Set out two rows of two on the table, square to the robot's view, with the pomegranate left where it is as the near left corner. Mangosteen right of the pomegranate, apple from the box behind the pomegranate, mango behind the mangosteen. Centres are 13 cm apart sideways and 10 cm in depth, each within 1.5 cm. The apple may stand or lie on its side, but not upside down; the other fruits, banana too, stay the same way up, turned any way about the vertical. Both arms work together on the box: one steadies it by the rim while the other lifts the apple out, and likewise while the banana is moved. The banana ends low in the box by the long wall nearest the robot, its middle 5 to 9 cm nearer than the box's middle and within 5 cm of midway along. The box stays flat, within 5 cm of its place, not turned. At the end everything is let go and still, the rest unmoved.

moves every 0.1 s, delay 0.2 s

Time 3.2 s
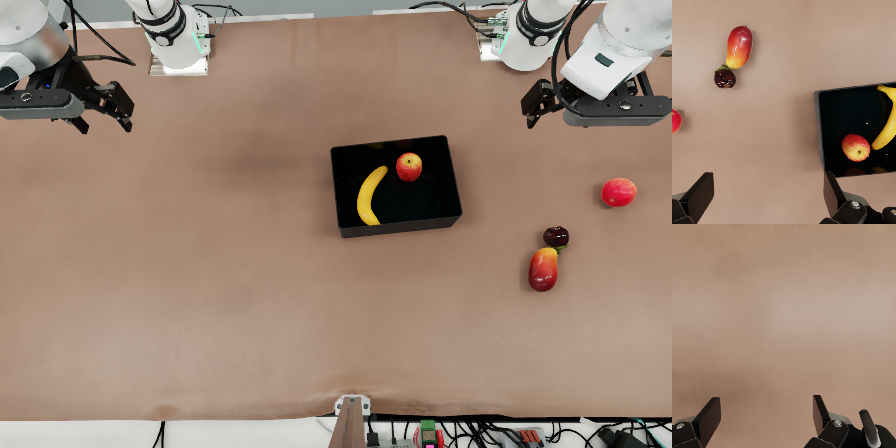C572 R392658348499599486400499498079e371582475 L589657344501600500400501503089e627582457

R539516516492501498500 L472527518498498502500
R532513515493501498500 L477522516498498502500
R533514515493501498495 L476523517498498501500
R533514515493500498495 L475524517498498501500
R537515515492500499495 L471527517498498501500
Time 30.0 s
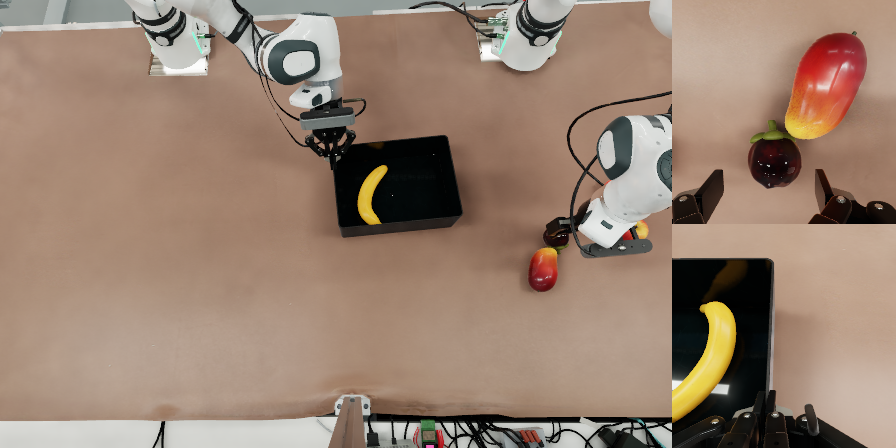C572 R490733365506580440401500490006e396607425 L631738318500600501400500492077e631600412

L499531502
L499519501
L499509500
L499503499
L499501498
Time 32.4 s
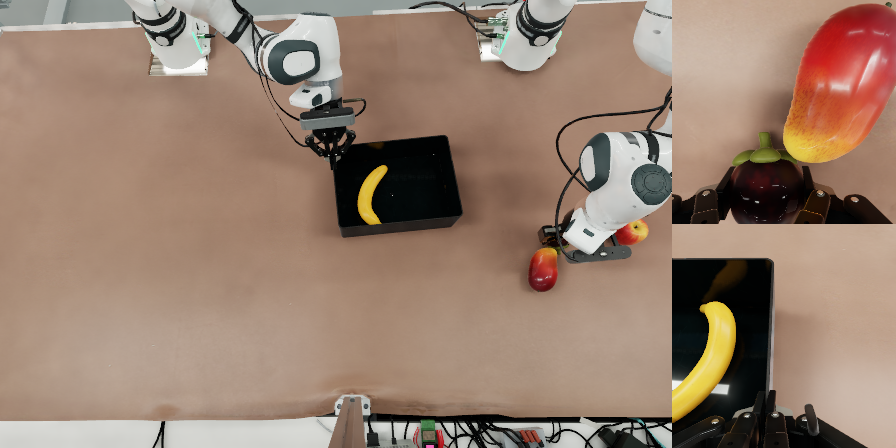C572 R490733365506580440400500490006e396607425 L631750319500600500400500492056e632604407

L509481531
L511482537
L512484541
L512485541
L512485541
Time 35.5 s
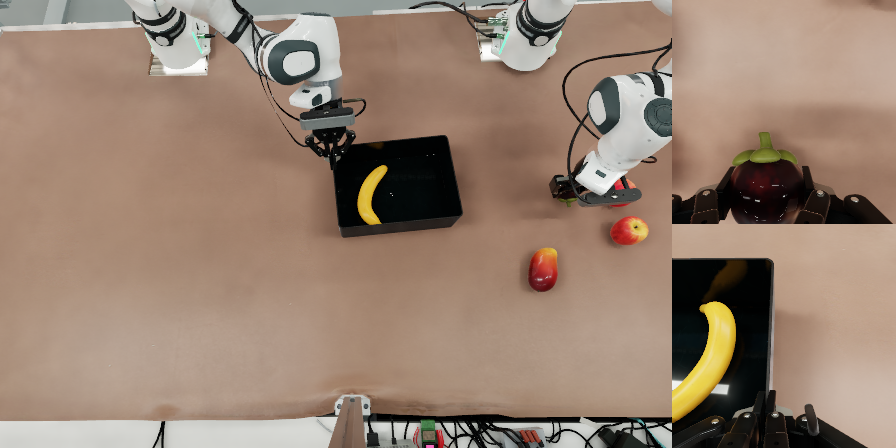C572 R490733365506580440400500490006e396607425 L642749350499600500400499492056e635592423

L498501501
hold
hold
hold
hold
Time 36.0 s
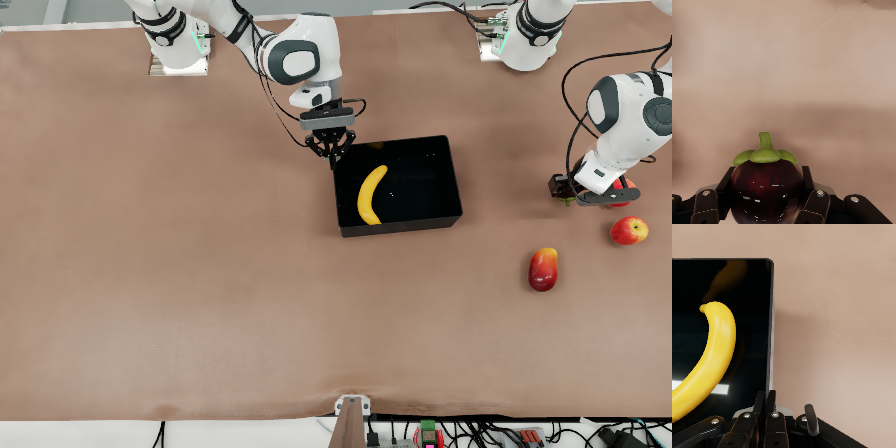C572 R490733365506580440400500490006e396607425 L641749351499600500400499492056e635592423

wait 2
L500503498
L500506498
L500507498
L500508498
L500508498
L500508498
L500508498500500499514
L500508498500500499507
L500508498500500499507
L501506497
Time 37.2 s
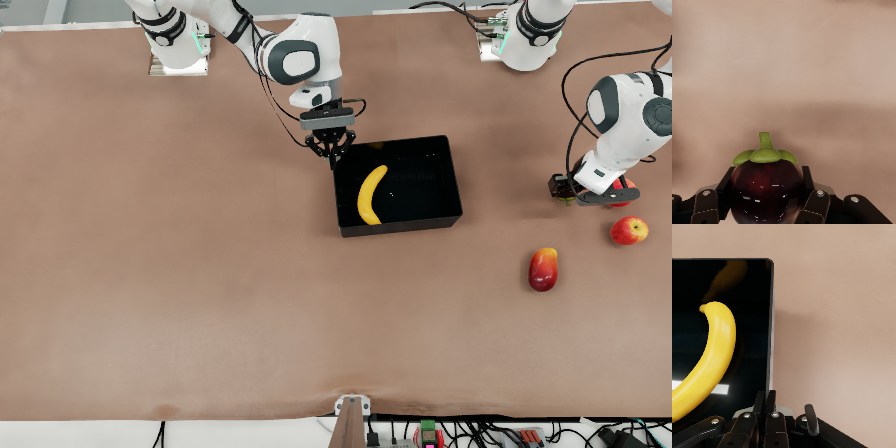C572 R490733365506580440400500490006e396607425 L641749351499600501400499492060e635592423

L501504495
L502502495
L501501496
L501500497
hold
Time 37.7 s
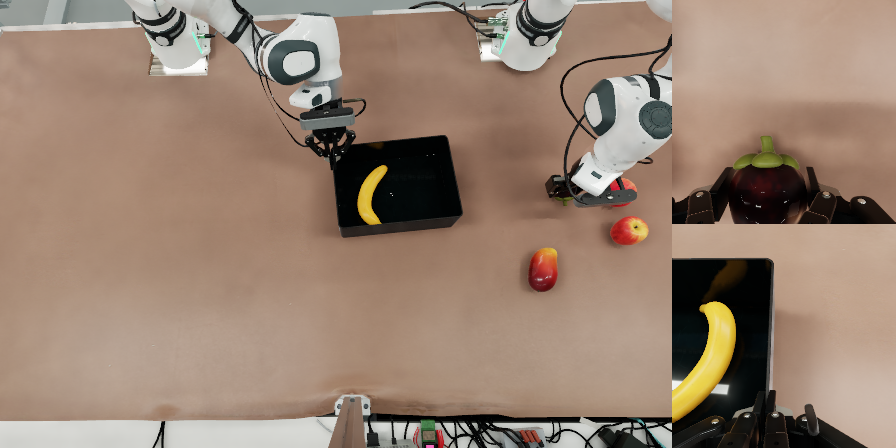C572 R490733365506580440400500490006e396607425 L641751351500600501400500492062e635593421

hold
hold
hold
L500497502500500500516
L500494502500500500516
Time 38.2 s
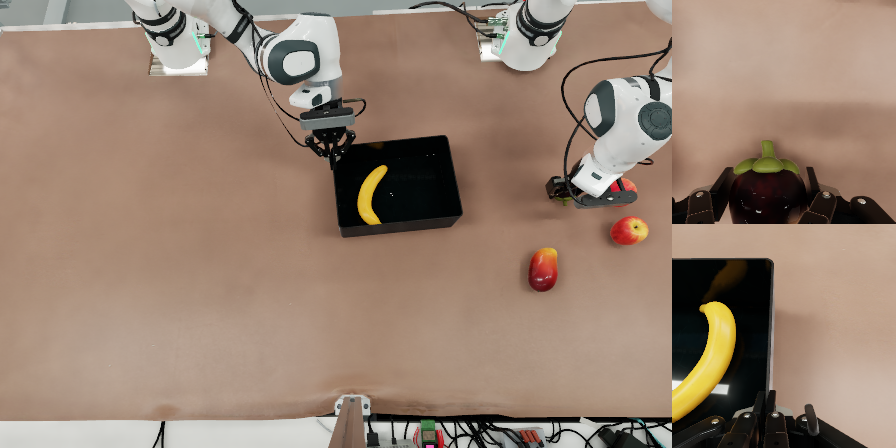C572 R490733365506580440400500490006e396607425 L642751350500600500400500492063e635594421

L500489503500500501516
L500484504
L500476505
L499467506
L499451508
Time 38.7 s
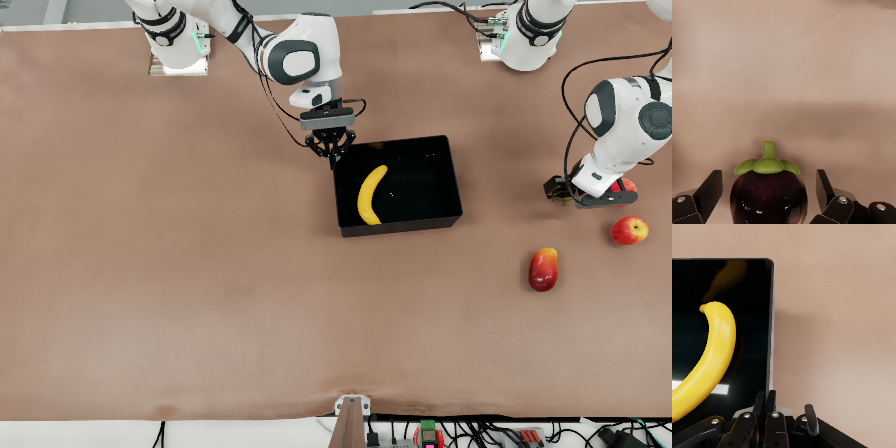C572 R490733365506580440400500490006e396607425 L642750349500600500400500492079e635592423

L499437510501501501500
L496430502501506500500
L493429493501510500500
L487449481501513500500
L482471471501514501500
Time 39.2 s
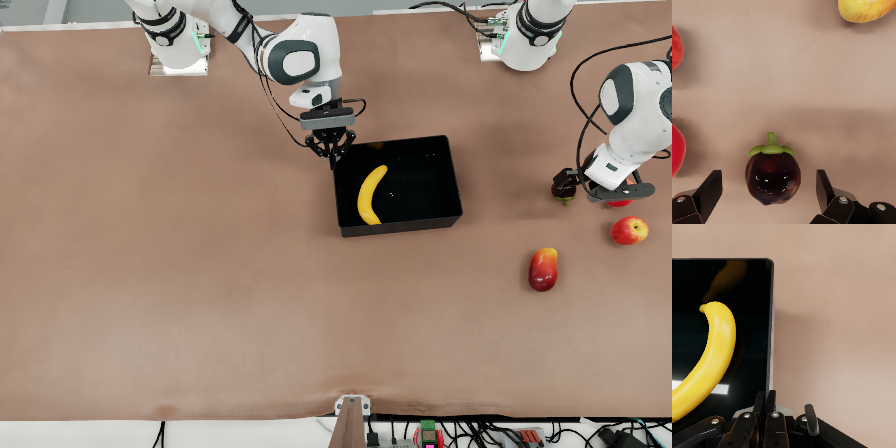C572 R490733365506580440400500490006e396607425 L641733347501600499400501494079e634588432

L480491467502514501500
L479503463503513501500
L480509459503514501500
L481510458503513501500
L482509457503514501500
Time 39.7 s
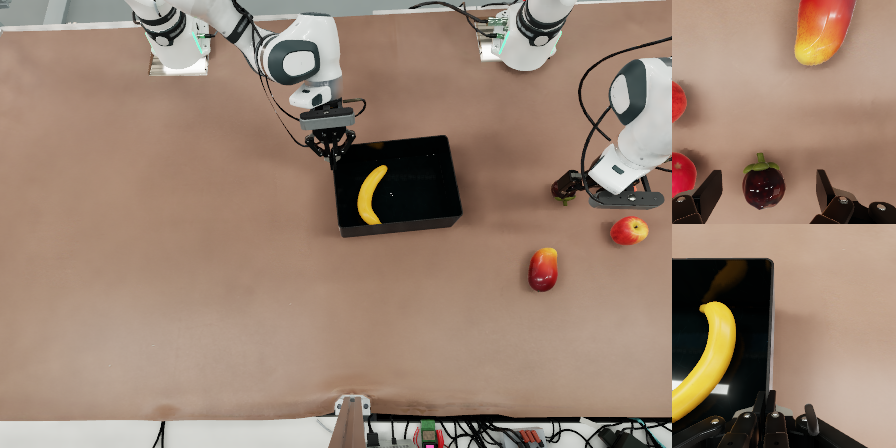C572 R490733365506580440400500490006e396607425 L635725335501600498400501508079e633588432

L482508456503514501500
L482506457503513501500
L481505456503512501505
L481505457503510501505
L483505460503509501500
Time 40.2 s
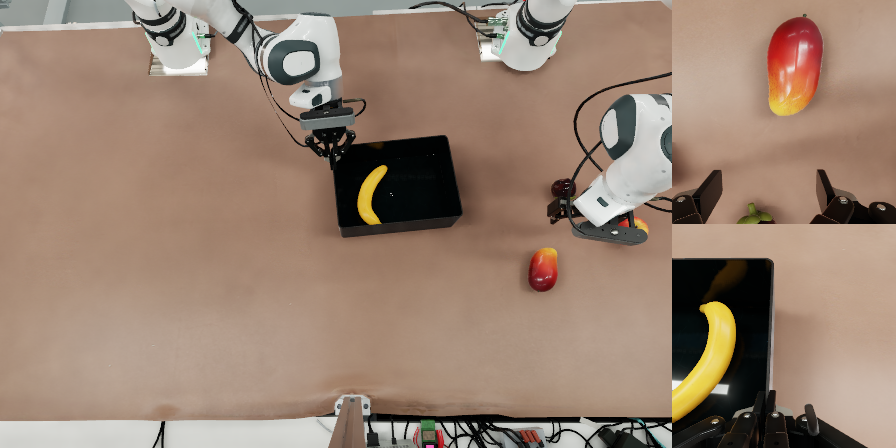C572 R490733365506580440400500490006e396607425 L627728317501600498402501521081e631596418

L487504469503508501500
L489503474503506501500
L491501479502505501500
L491500482502504501500
L492499485502504501500
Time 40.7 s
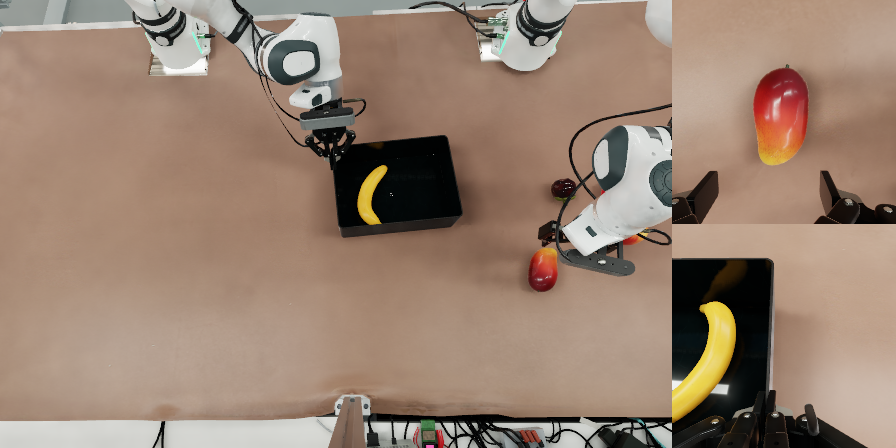C572 R490733365506580440400500490006e396607425 L623730306501600498403501526084e630602410

L493499488503503501500
L494499490503503501500
L494499491503503501500
L494499491502502501500
L494498492502502501500
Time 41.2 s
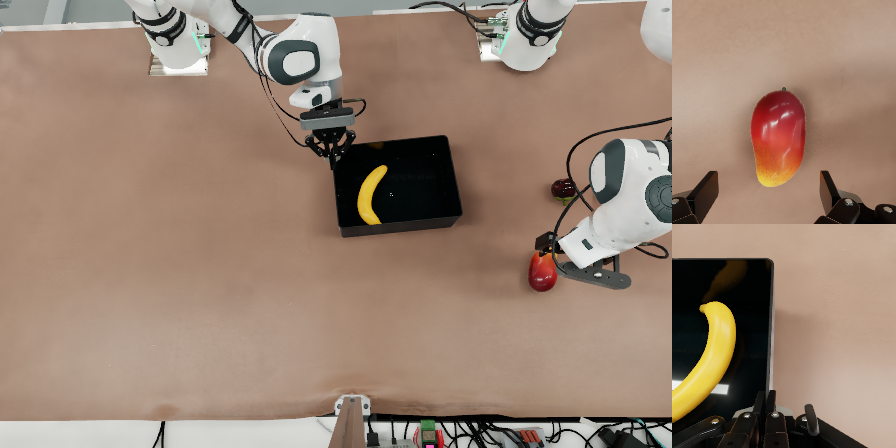C572 R490733365506580440400500490006e396607425 L621731301501600498404501527084e629605407

L495498494502502501500
L496498497503502501500
L497497499503502501500
L498497501502502501500
L498497501
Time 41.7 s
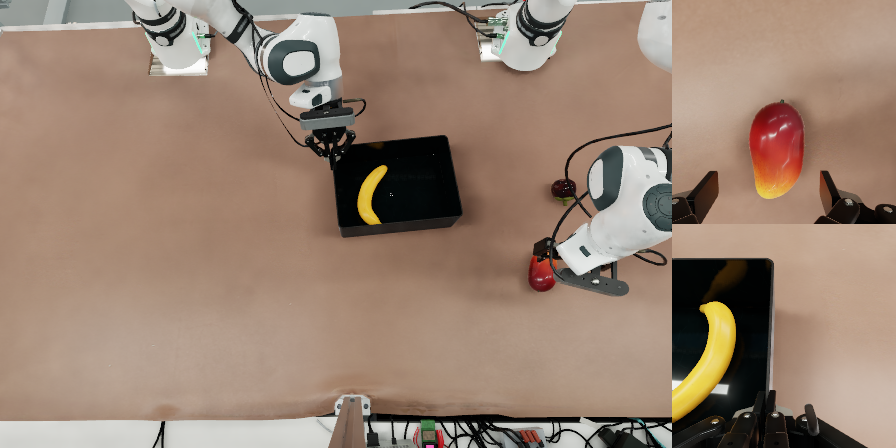C572 R490733365506580440400500490006e396607425 L620731299501600499404501527084e629607405

L498497502
L498497502
L499498501
hold
hold
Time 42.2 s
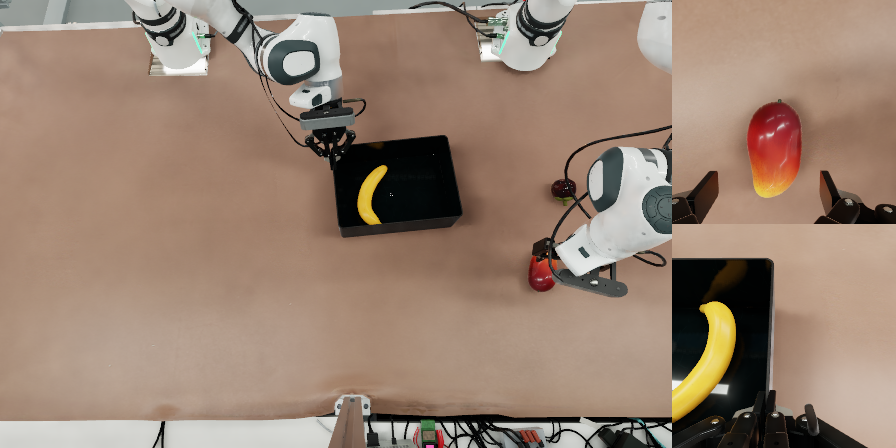C572 R490733365506580440400500490006e396607425 L619730299501600500404501528084e629607405

hold
hold
hold
hold
hold
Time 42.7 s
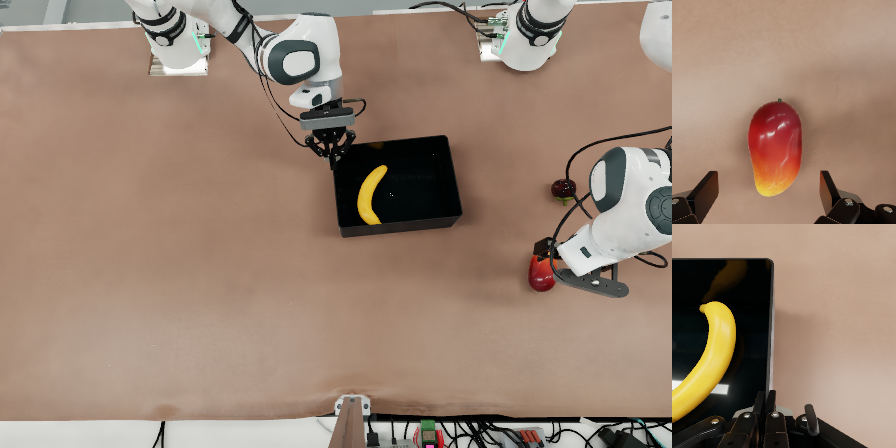C572 R490733365506580440400500490006e396607425 L620730299500600500404500529084e629607404

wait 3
L500514498500499500500
L500529496500498500500
L500534495
L500542494
L500546494
L501542495
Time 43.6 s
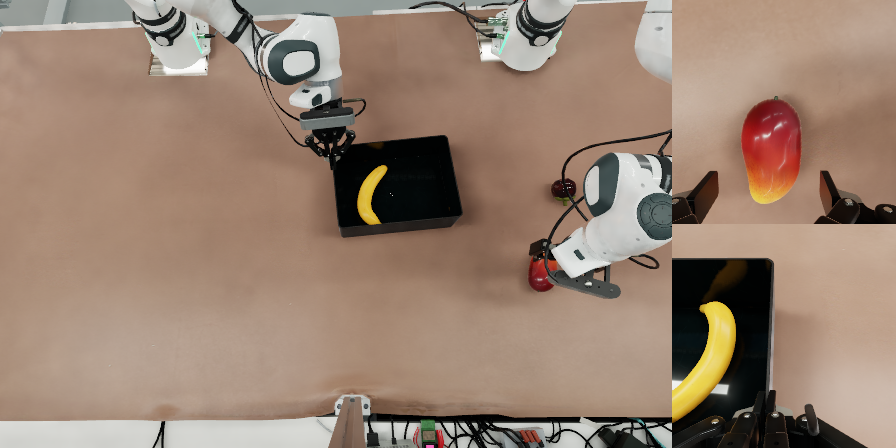C572 R490733365506580440400500490006e396607425 L620739300500600502404499529084e629610402

L502531495
L502519494498498500500
L503508493498498500500
L502502492498498499500
L502499493497498499500
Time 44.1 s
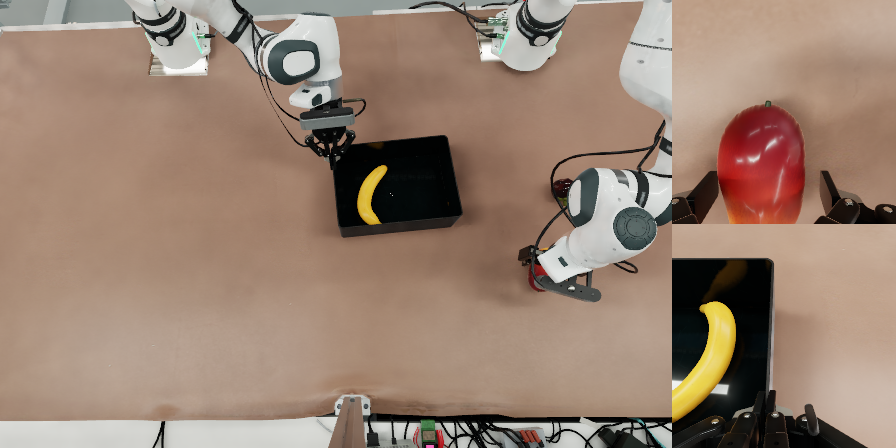C572 R490733365506580440400500490006e396607425 L619751301499600503404499529084e629616397

L501500494498498499500
L501501495
L501501495
L501501496
L501501496
L501501496498498499460
L501501497498499499460
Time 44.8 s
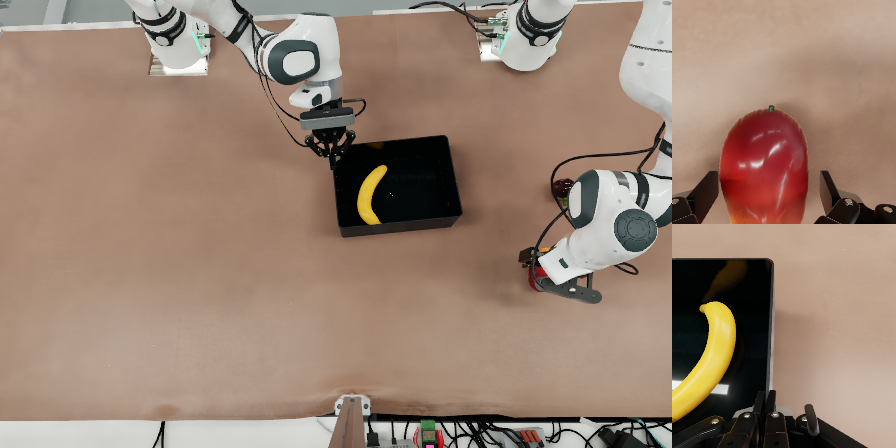C572 R490733365506580440400500490006e396607425 L619751300499600502404499529084e629617397

L501501498499499499460
L500500500499500499460
L501501501500500499460
L501501501500500500460
L501501501500500500460
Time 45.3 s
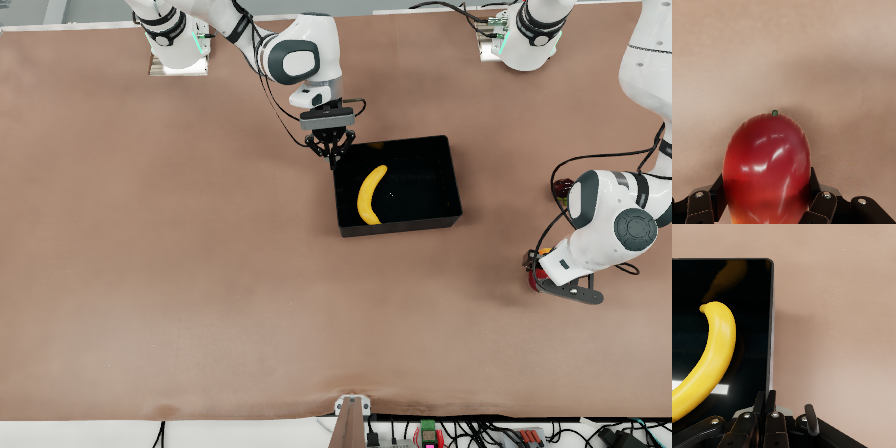C572 R490733365506580440400500490006e396607425 L620751299500600500404500527063e629617397

L501501501500500500460
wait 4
L502491503
L503482505
L511482514500501500490
L518482523500503500490
L523483532500504500490
L525484537500505501490
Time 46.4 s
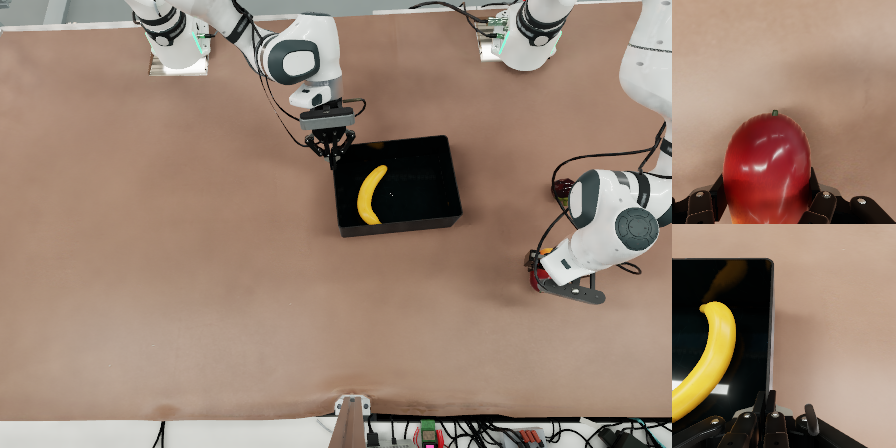C572 R490733365506580440400500490006e396607425 L622750300501600500404501527062e630615398

L526484540501506501490
L526484540501506501490
L525485540500507501490
L523485538500507501490
L516486530500506501490
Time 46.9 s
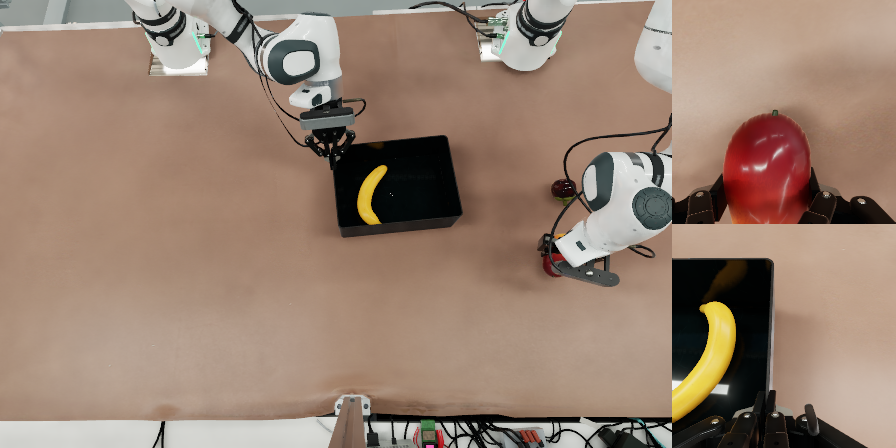C572 R490733365506580440400500490006e396607425 L632750310501600501405501530062e633610402

L513485528500505501490
L511485524500505501490
L510486522500505501490
L510486520500505501490
L508489517499505501490
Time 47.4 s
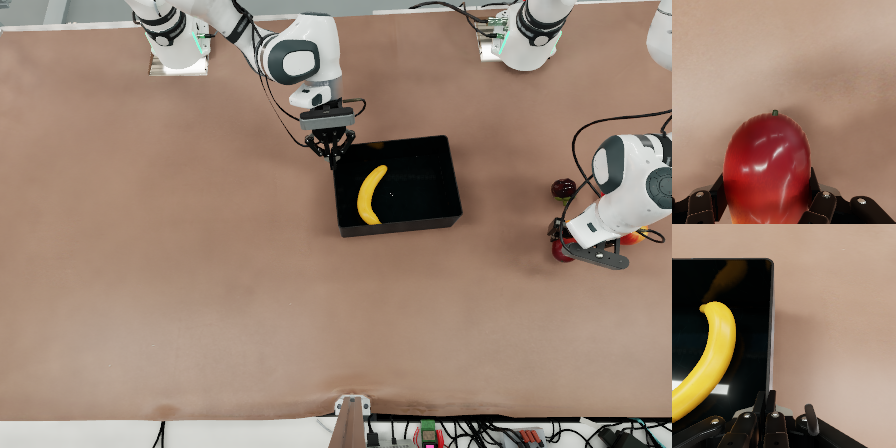C572 R490733365506580440400500490006e396607425 L638749318501600501405500533062e635605406

L506492515499504501490
L504494513499504501490
L504495512500504501490
L504495511500504501490
L504494509500504501490
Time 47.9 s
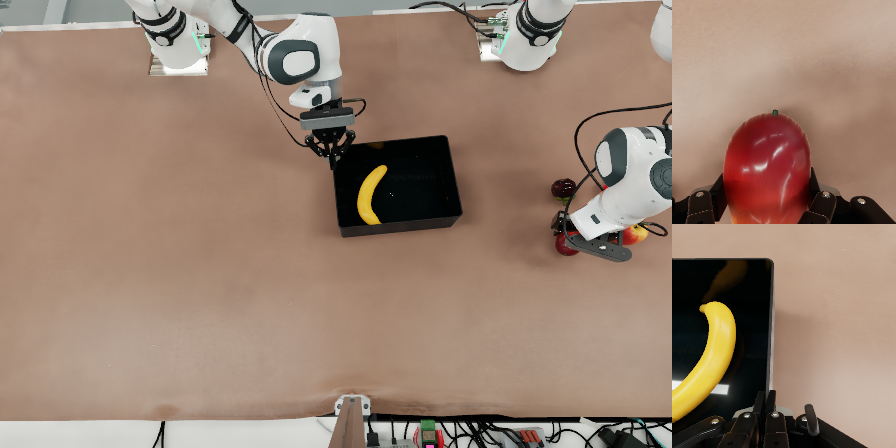C572 R490733365506580440400500490006e396607425 L640751321501600500406500534062e636604408

L504494509500503501490
L503494510500503501490
L503494510501503501490
L503494510501503501490
L503494510501503501490
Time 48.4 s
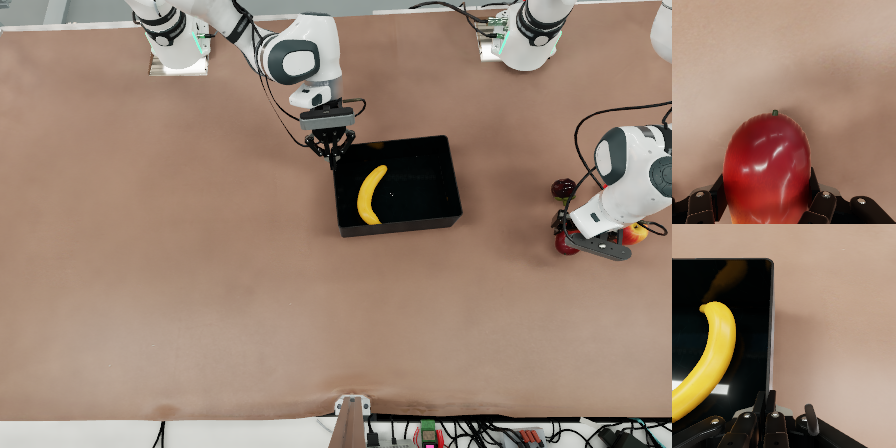C572 R490733365506580440400500490006e396607425 L640751321501600500406501534062e637604408

L503494510501503501490
L502494509
L500494506
L498494502
L496494499
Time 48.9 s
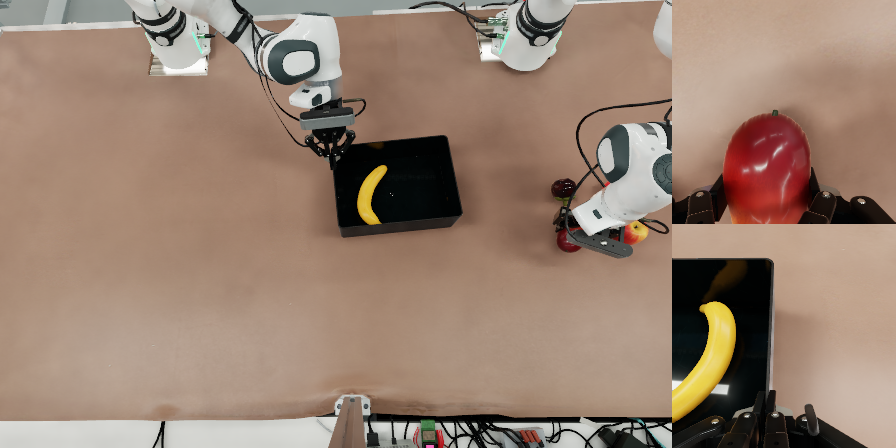C572 R490733365506580440400500490006e396607425 L642751324500600501407500536062e637603409

L497496498
L498498498
hold
hold
hold
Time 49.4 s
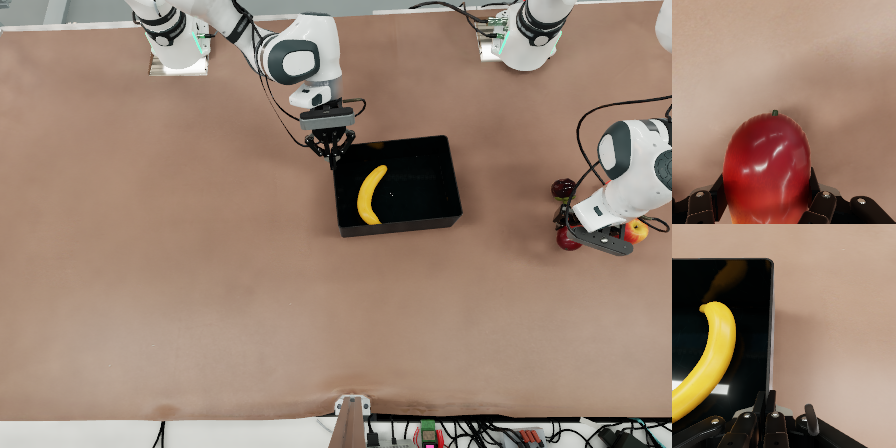C572 R490733365506580440400500490006e396607425 L641749324500600500407500537062e637602410

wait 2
L500500498
L500503498
L500506498
L500507498
L500508498
L500508498
L500508498
L500508498500500500523
L500508498500500500523
L500508497500500500523
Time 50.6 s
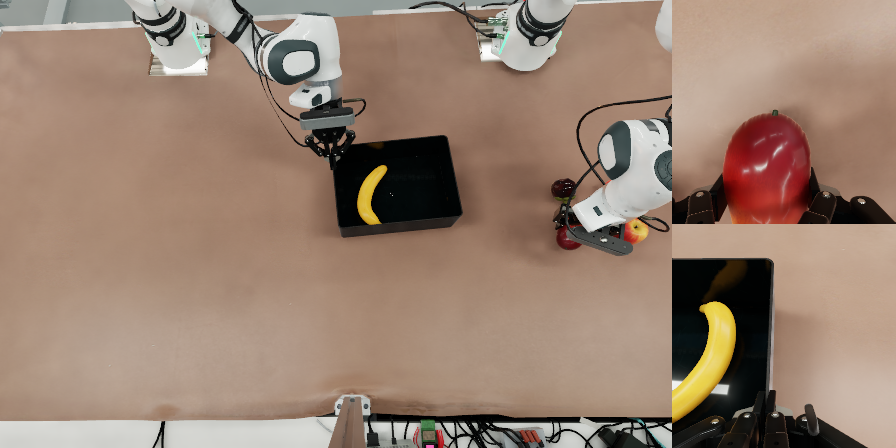C572 R490733365506580440400500490006e396607425 L641749324500600501407499537062e638602410

L500506496499500500517
L501503495499500500505
L501502495
L500500496
L500500497
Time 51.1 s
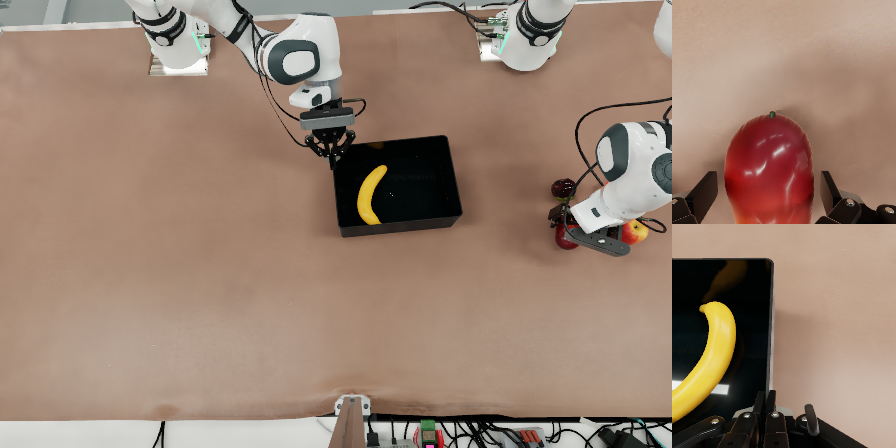C572 R490733365506580440400500490006e396607425 L641751324500600501407499537085e638603409

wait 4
L499497501
L499495502
L500490503
L500485503
L500476504
L500468506
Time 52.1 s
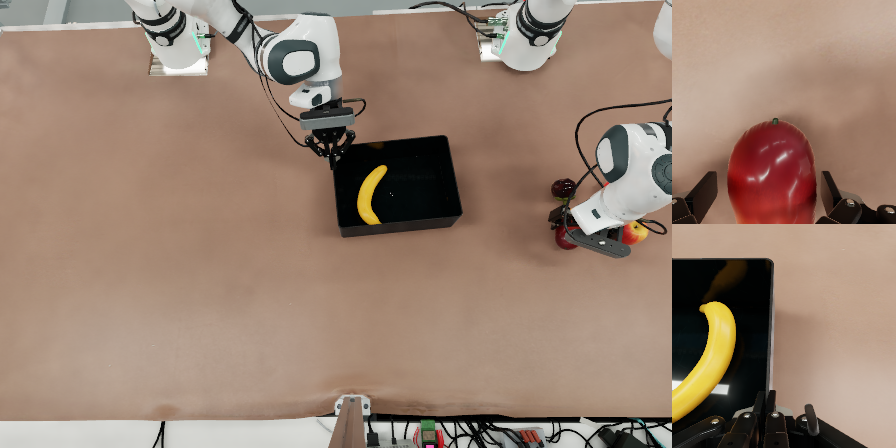C572 R490733365506580440400500490006e396607425 L641751323500600500407500537085e638603409

L500449508
L499434511
L487426514502498500500
L474425518503497501500
L459445521503496501500
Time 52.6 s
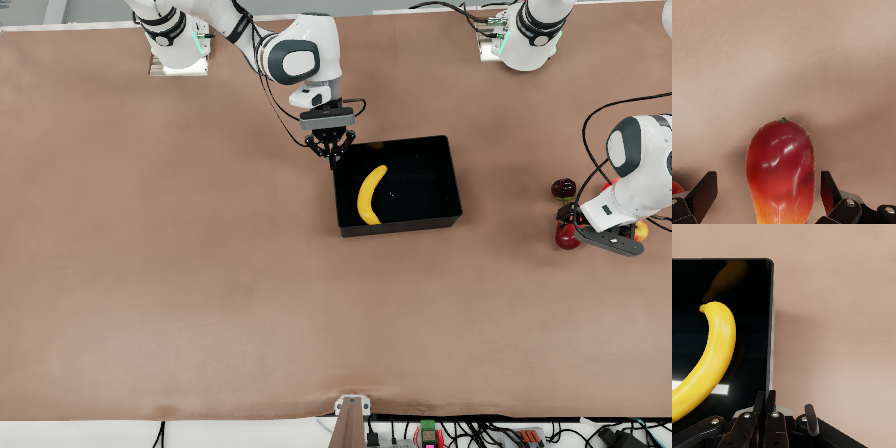C572 R490733365506580440400500490006e396607425 L641734321501600499407501537085e636597416

L450466524504495502500
L447484525504494502500
L461495524504495502500
L464496523504495501500
L463494523504494501500
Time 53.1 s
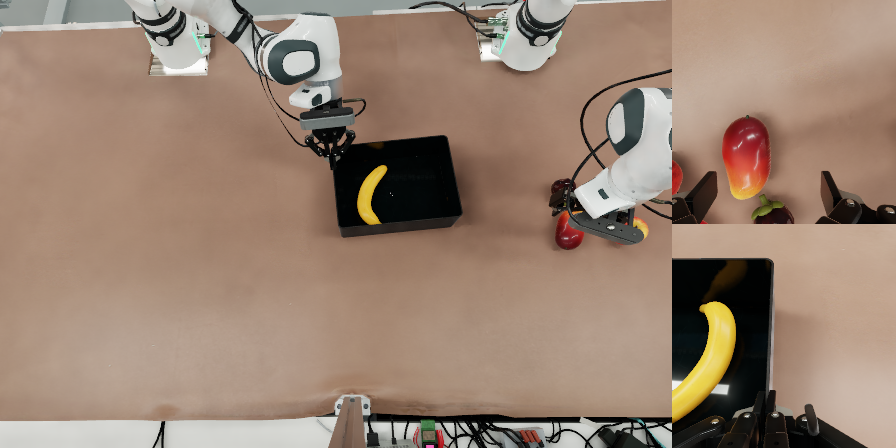C572 R490733365506580440400500490006e396607425 L626724324500600501406500535085e632592424

L457492523504494501500
L465491521503495501500
L464490521503495501495
L463489522503495501495
L458488523504494501495
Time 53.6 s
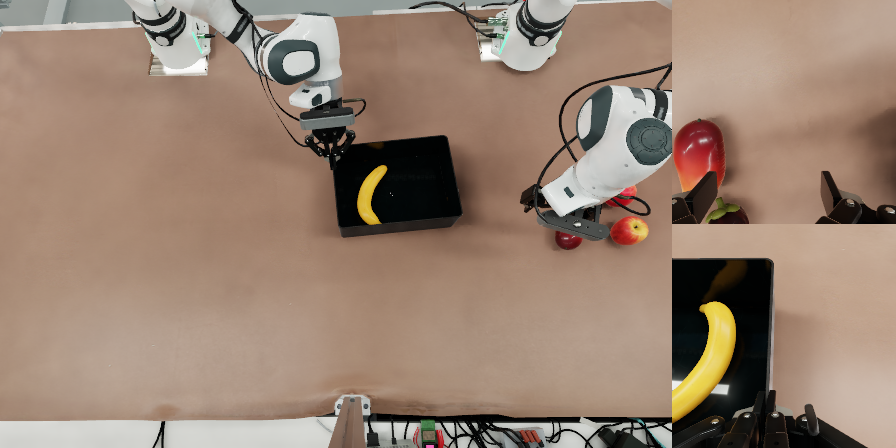C572 R490733365506580440400500490006e396607425 L612724327500600503405499532085e629592424

L467488521503495501500
L465488520503495501500
L463487520504494501500
L458487521504494501500
L466488518504495501500
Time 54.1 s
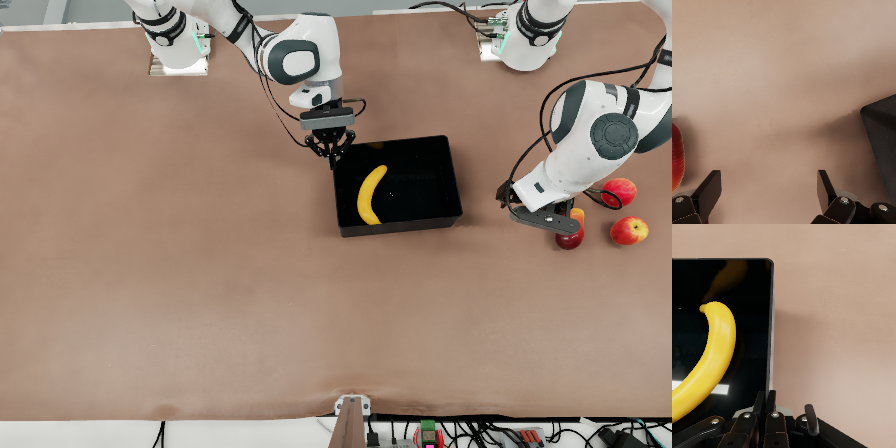C572 R490733365506580440400500490006e396607425 L598724331499600504404497528080e625592425

L465488517503495500500
L463488516504495500500
L458488517504494500500
L466490514504495501500
L464491513504495501500
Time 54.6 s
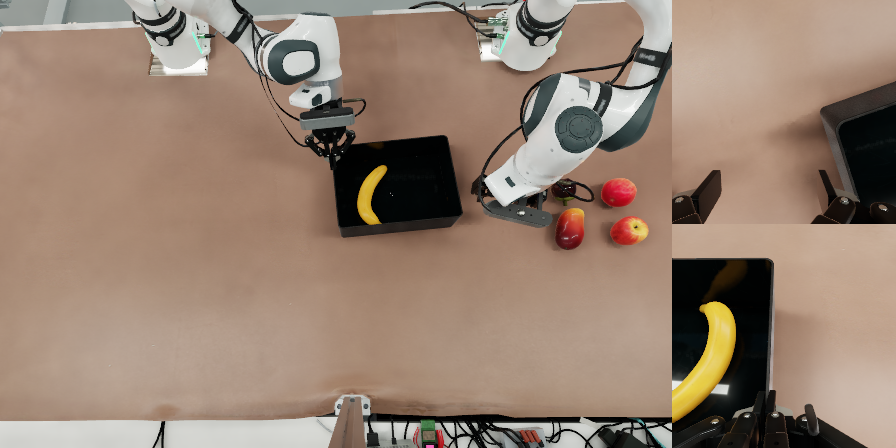C572 R490733365506580440400500490006e396607425 L584722335498600506403497525080e622592425

L462493513504495501500
L457494514504494501500
L464496512504495500500
L462497512505495500494
L461497512505495500494
